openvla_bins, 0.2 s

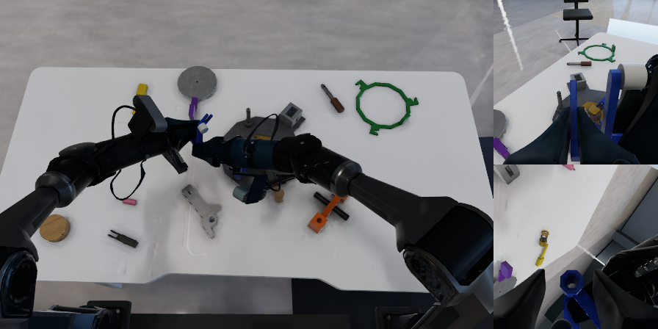R -80 -27 747, -83 -8 56, -56 1 -83, 42. L -101 -72 746, 79 -33 52, 55 76 -34, 6. Camera 852, -1 -40 -92

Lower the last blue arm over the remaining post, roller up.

125 127 130 128 128 128 108 128 128 128 128 128 128 0
